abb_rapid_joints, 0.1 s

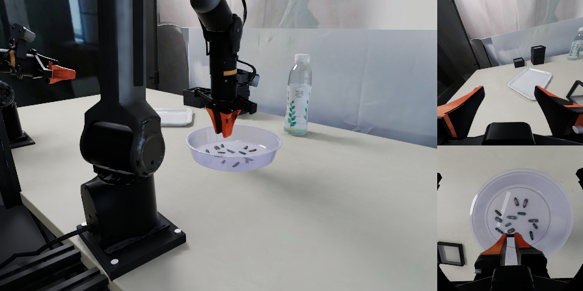R joints 24 102 -61 4 48 13, 318 -188 69, 9 9 -99, 3 -100 -9, 18. L joints -2 0 -1 3 16 6, 170 294 177, 98 3 -21, -1 -98 -17, 100. Camera -194 -637 289, 69 63 -36, 67 -74 0
T_ROB_R: MoveAbsJ [23.7,101.6,-60.7,4.4,48.1,13.0], vmax, fine, tool0;
T_ROB_R: g_MoveTo 17.6;
T_ROB_L: MoveAbsJ [-1.7,0.3,-0.8,2.8,15.7,6.0], vmax, fine, tool0;
T_ROB_L: g_MoveTo 99.8;

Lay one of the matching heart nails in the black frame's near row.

T_ROB_R: MoveAbsJ [31.3,96.3,-54.8,9.4,42.7,-3.0], vmax, fine, tool0;
T_ROB_R: g_MoveTo 14.0;
